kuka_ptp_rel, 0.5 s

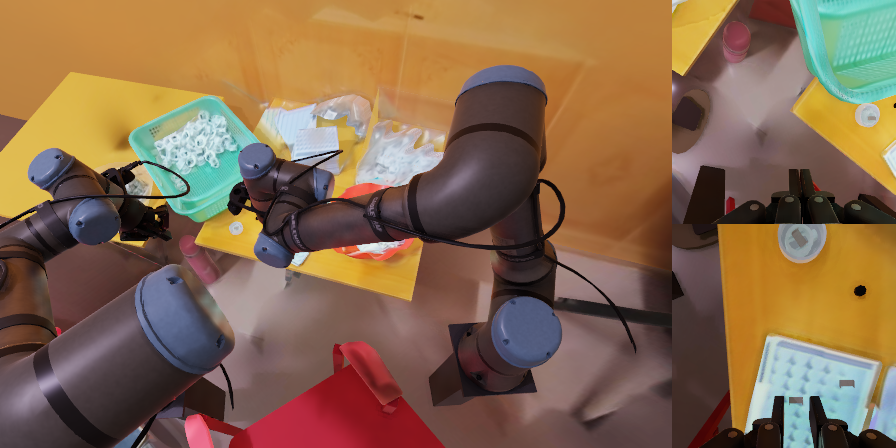R joints -22 -115 -105 -51 91 -1, 336 100 37, 0 0 -100, 93 -36 0, 22. L joints -53 -62 -142 -72 74 18, 310 360 125, 10 -29 -95, 32 -90 30, 4. Camera -193 -28 964, 52 -2 -86, -6 -100 -1

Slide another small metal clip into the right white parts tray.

R: PTP_REL {A1 0.00, A2 -0.23, A3 -0.08, A4 0.32, A5 0.00, A6 0.00}
R: GRIP(21.6)
L: GRIP(4.1)
